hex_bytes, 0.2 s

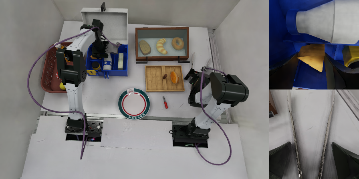R 425 819 375, 38 29 88, 92 1 -39, 85. L -227 793 513, 10 99 10, -6 11 -99, 48. Camera 839, 1 95 31, 100 -2 0

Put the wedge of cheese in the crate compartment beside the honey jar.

7FF80183A8008008000137F482F83F7E87F3801909
